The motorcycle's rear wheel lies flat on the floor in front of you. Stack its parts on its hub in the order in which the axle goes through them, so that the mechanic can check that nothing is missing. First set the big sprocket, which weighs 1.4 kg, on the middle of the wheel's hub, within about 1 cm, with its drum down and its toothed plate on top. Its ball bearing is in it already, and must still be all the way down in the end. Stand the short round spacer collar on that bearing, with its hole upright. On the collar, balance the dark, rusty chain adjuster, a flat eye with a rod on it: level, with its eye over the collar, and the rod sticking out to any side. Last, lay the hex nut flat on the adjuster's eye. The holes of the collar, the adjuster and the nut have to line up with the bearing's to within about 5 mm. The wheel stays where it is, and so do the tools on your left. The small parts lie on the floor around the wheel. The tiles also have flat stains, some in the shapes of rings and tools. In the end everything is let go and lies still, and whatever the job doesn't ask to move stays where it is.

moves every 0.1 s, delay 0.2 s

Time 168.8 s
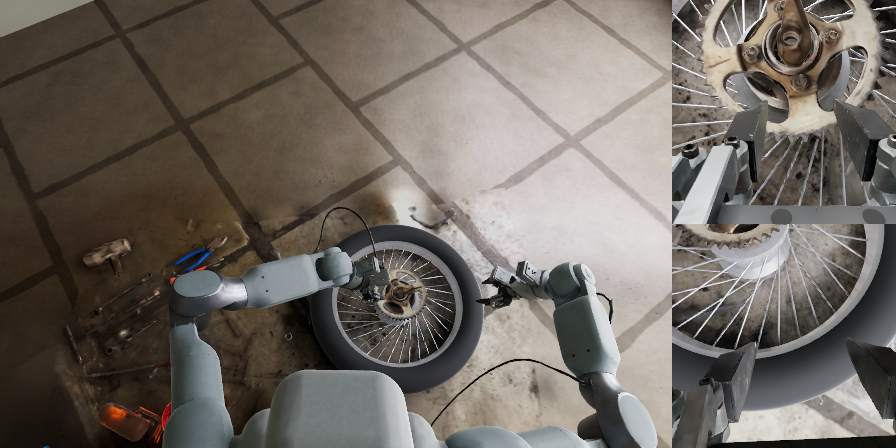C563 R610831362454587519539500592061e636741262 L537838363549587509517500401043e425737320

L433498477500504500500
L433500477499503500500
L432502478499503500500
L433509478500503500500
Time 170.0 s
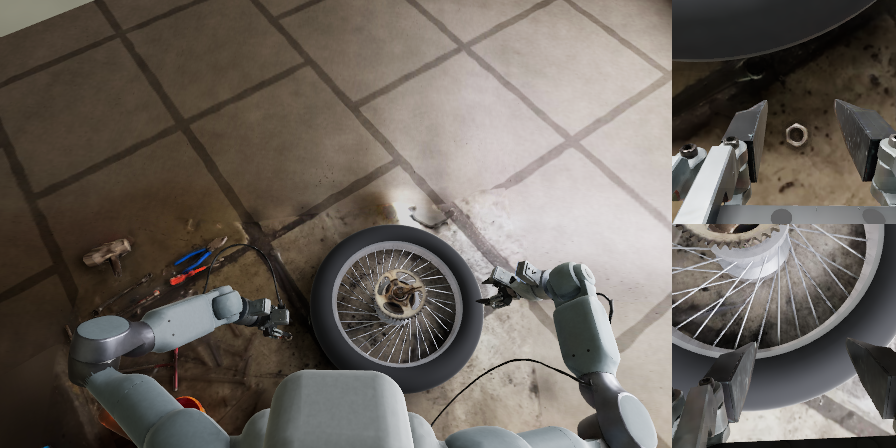C563 R610831362454587519539500592061e636741262 L468864341551586502504500400044e387732293

L493525498
L496512500e504510497
L497505499e501507496
L498501500
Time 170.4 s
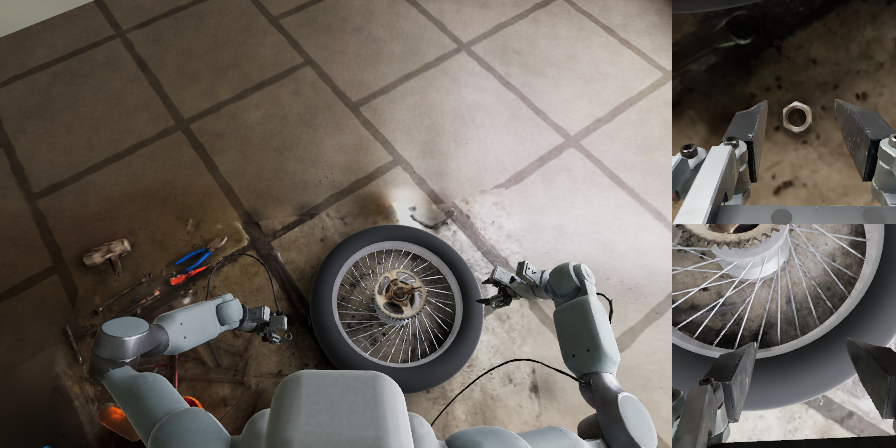C563 R610831362454587519539500592061e636741262 L466877340550586502504500400044e392740295

L497501500
L498502500
L498502500
L498501500
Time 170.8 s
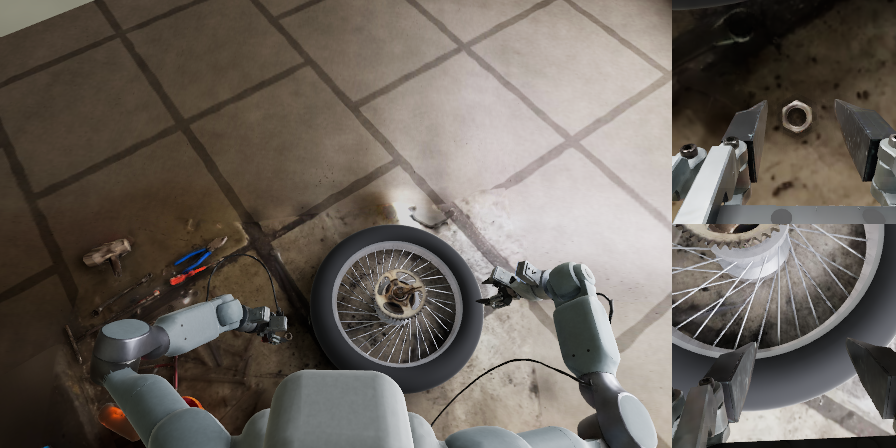C563 R610831362454587519539500592061e636741262 L465878340550586502504500400044e392741294

hold
hold
L499506500
L498511501500498500500
L498517501
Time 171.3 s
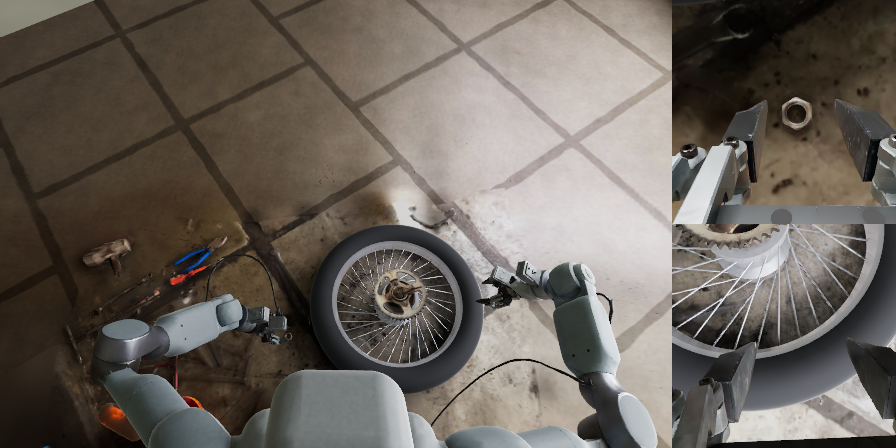C563 R610831362454587519539500592061e636741262 L465878340550587502504500400044e393742294

L499520501
L499516501
L499510501
L499504501
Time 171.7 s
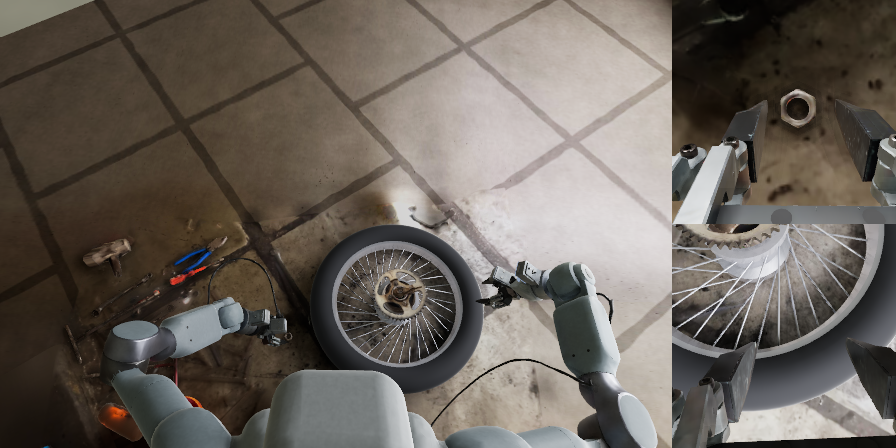C563 R610831362454587519539500592061e636741262 L465885340550587503505500400044e396745294

hold
hold
hold
L501500501500500499468
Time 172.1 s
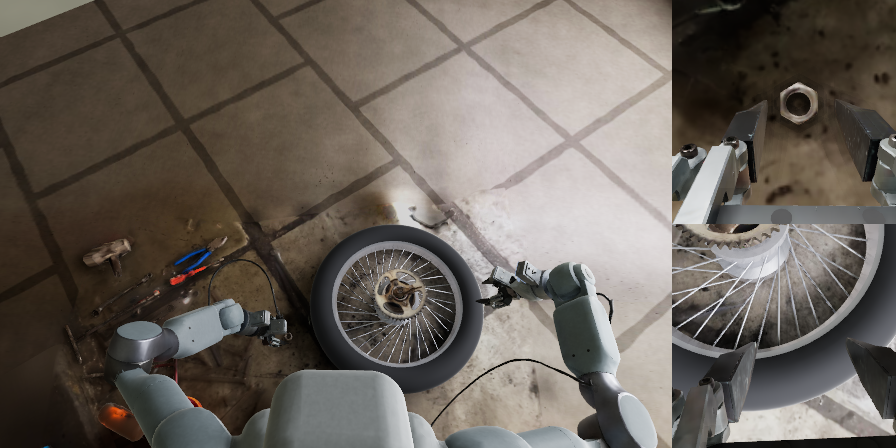C563 R610831362454587519539500592061e636741262 L464886340549587503505500400044e397747295

L500500501500500500468
L500500500500500500477
L500500500500500500490
L500500500500500500490
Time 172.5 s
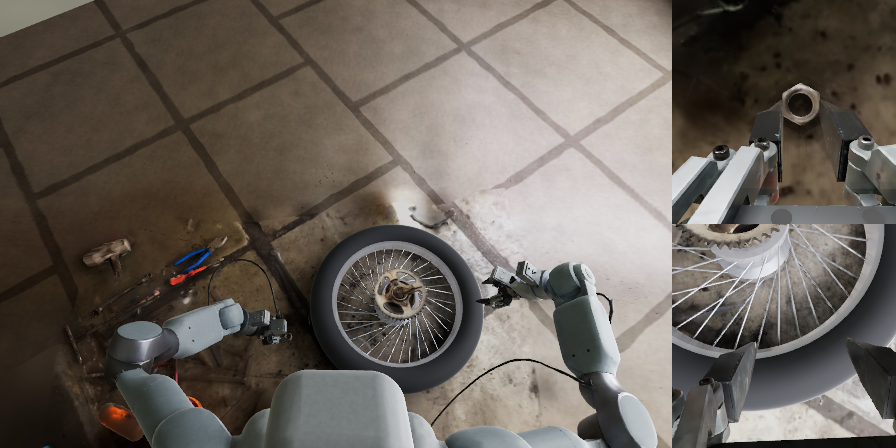C563 R610831362454587519539500592061e636741262 L464886340550587503506500400023e397747295

L500500500500500500490
L500495500
L500490500
L501473501
L503458501
L510443503500499499490
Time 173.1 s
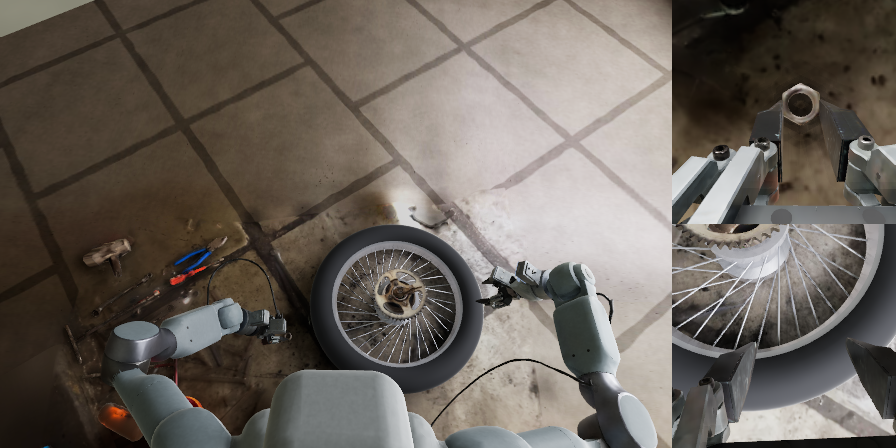C563 R610831362454587519539500592061e636741262 L464883340550587503506500400023e395744294

L517435503
L528433506501499498490e481477489
L535435508e487484491
L547443510500499498490
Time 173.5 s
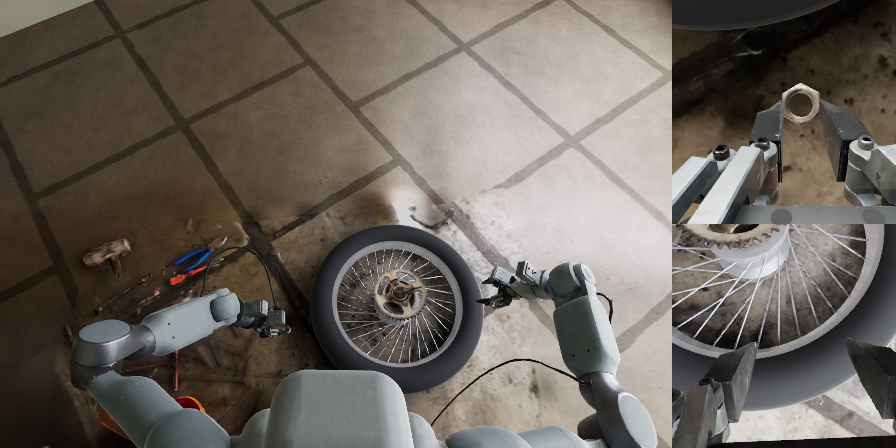C563 R610831362454587519539500592061e636741262 L465865341549587503508499400023e386734291

L553450514
L561464516501500499490
L564475518501499499490
L566487517501498499490e535520528
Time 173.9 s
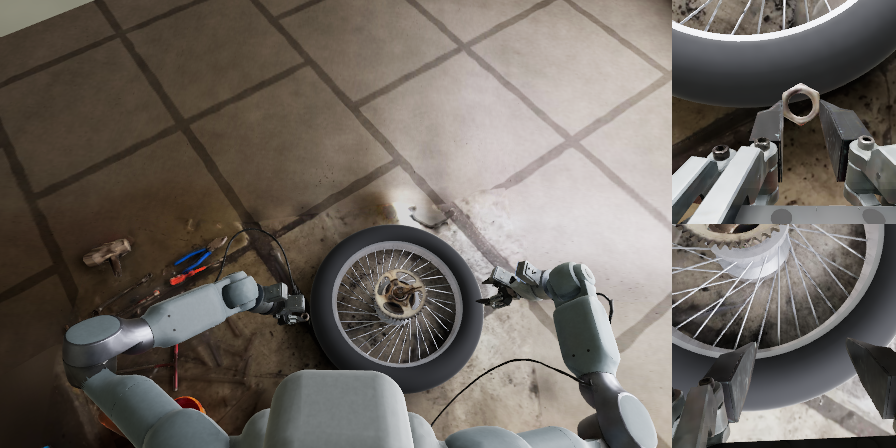C563 R610831362454587519539500592061e636741262 L483842346549587505511499401023e387730293

L564494520e541522528
L564499518500498500490
L563500520
L562502520500498500490
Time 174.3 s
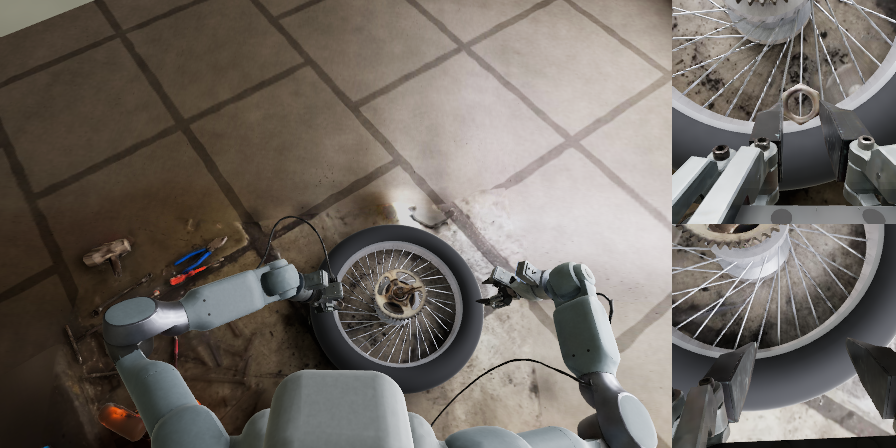C563 R610831362454587519539500592061e636741262 L510837354550587507513500401023e401737305

L561503522500497500490
L552505519
L543506516500498500490e545500516
L525508512e531495512
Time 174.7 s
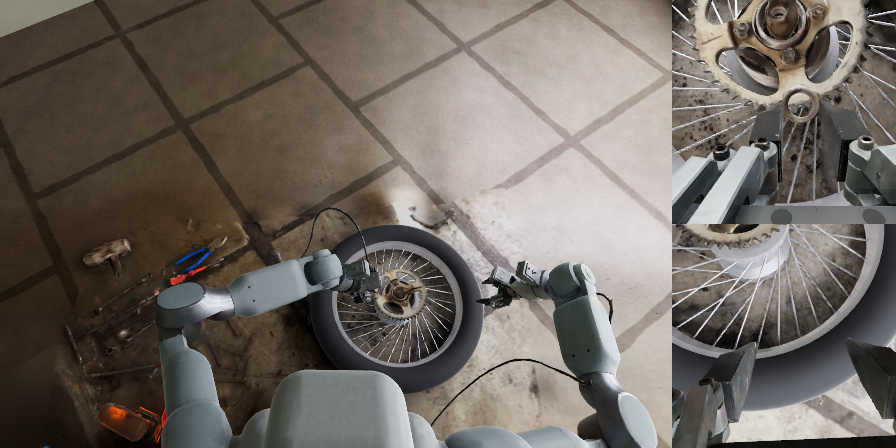C563 R610831362454587519539500592061e636741262 L536837362550586508515500401023e422743316

L513508510
L503506507
L501502502
hold
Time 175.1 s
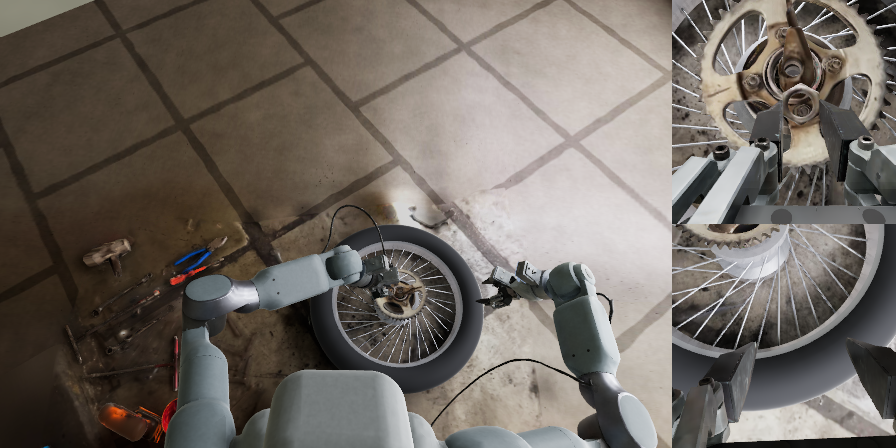C563 R610831362454587519539500592061e636741262 L547839366550586508516500401023e434743320

hold
L505501501
L511501502
L516502502
L516504502
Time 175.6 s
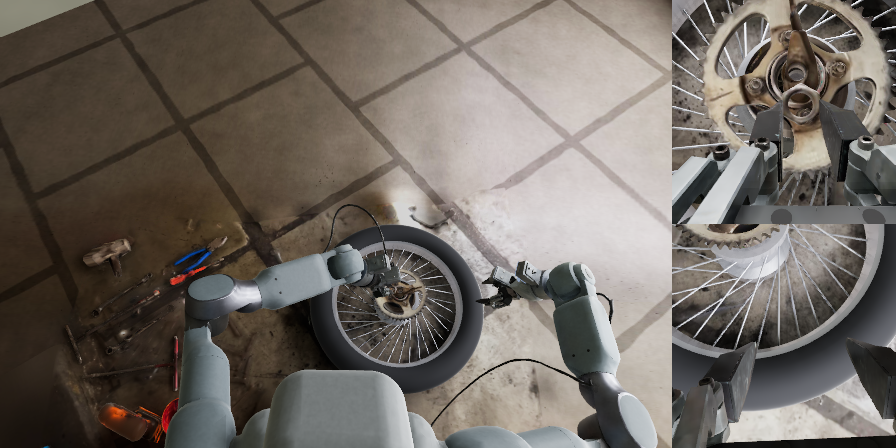C563 R610831362454587519539500592061e636741262 L548840366550586508516500401023e436743321

L511507502e516494506
L507510501e513492506
L500509504
L499506502
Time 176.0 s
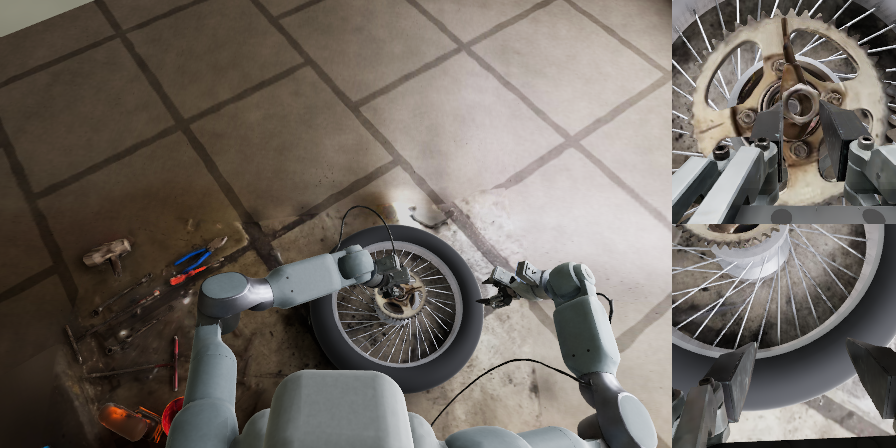C563 R610831362454587519539500592061e636741262 L554841366550586508516499401023e441743322

L499502502
hold
hold
hold
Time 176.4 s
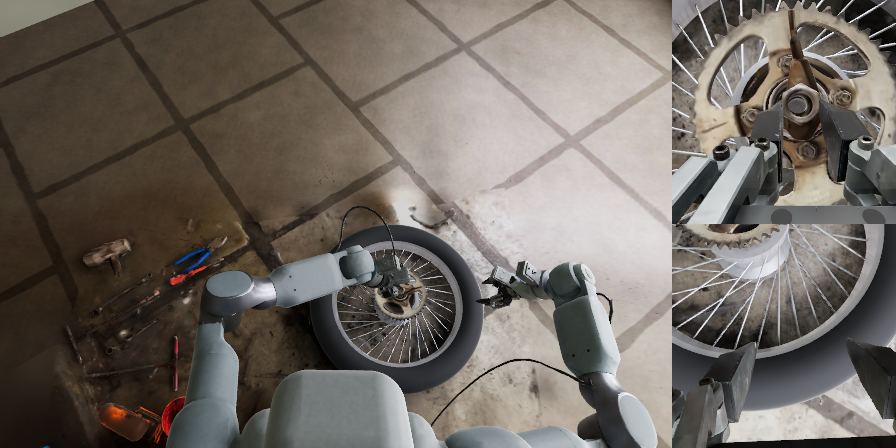C563 R610831362454587519539500592061e636741262 L554843367549586508516500401023e443742323

L500501500500499500515
L500501500500499500515
L500500499499500500512
hold
hold
